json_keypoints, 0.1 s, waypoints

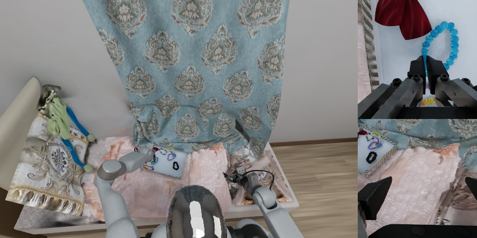R 413 -315 275, 77 25 -58, 30 -95 -2, 98. L 640 215 37, 32 -5 -95, -36 -93 -8, 7. Camera -69 42 1345, 66 -4 -75, -7 -100 0
{"right": {"points": [320.3, -345.9, 344.1, 395.6, -258.9, 275.7, 431.1, -371.8, 273.6]}, "left": {"points": [601.6, 220.5, 150.4, 635.2, 202.5, 35.8, 644.8, 227.5, 37.8]}}

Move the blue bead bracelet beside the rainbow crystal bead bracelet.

{"left": {"points": [599.9, 220.9, 144.3, 630.8, 196.7, 29.1, 645.1, 233.8, 32.1]}}
